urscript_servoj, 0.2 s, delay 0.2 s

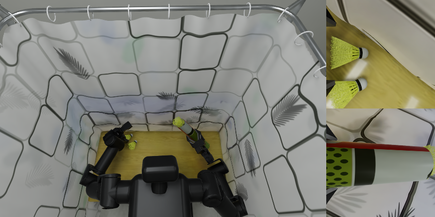R joints 23 -32 2 -106 0 -24 7, 419 -224 216, 88 48 6, 39 -78 49, 66. L joints -16 38 -25 -108 -30 64 -68, 455 281 86, 29 -18 -94, -80 -59 -13, 80. Camera -120 -19 1436, 52 0 -85, -2 -100 -1
servoj([0.4008, -0.5633, 0.0382, -1.8569, 0.0083, -0.4216, 0.1253]) # right
rq_move(98) # right
servoj([-0.2778, 0.6572, -0.4285, -1.8887, -0.5264, 1.1217, -1.1804]) # left
rq_move(64) # left

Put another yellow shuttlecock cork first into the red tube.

rq_move(197) # right
servoj([-0.2684, 0.6283, -0.4196, -1.8211, -0.5110, 1.0666, -1.1303]) # left
